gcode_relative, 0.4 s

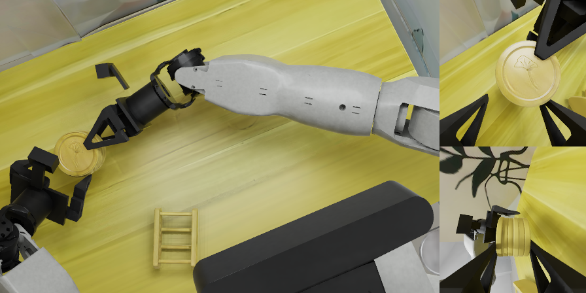R 446 187 122, -16 96 -23, 23 -19 -95, 54. L 421 260 96, 48 -53 -70, -71 -70 4, 89. Camera 167 64 1249, 16 -7 -98, -38 -92 0

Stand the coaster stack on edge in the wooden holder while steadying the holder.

T1 G91 G1 X1.2 Y-17.1 Z35.2 A-8.4 B-14.1 C18.7 S43.6
T2 G91 G1 X-19.0 Y-14.4 Z-5.6 A-4.9 B-3.7 C-6.2 S90.0
